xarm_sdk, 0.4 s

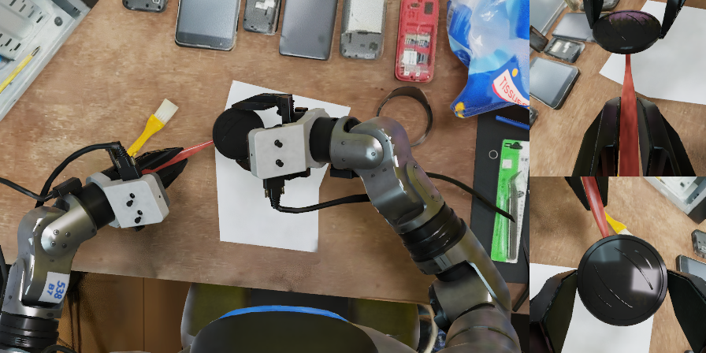R 239 61 80, 11 85 -52, 96 6 29, 61. L 211 138 77, 49 -70 -52, -87 -31 -39, 11. Camera 168 3 878, 3 4 -100, 0 -100 -4
right.set_servo_cartesian([238.5, 60.9, 80.4, 150.9, -53.5, 117.5])
right.set_gripper_position(631)
left.set_servo_cartesian([210.7, 138.1, 76.9, -143.0, -49.6, -100.1])
left.set_gripper_position(113)

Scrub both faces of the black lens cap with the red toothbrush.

right.set_servo_cartesian([238.6, 60.9, 80.5, 150.9, -53.6, 117.6])
right.set_gripper_position(206)
left.set_servo_cartesian([222.2, 114.7, 69.6, -141.3, -51.2, -102.3])
left.set_gripper_position(0)
